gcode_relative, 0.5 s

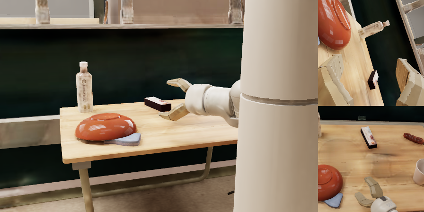R 425 75 134, 88 47 -9, 24 -28 93, 131. Camera -490 403 345, 92 -30 -24, -31 -95 0

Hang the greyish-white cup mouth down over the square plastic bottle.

G91 G1 X15.7 Y-125.5 Z-25.7 A26.7 B7.4 C-11.4 S132.1
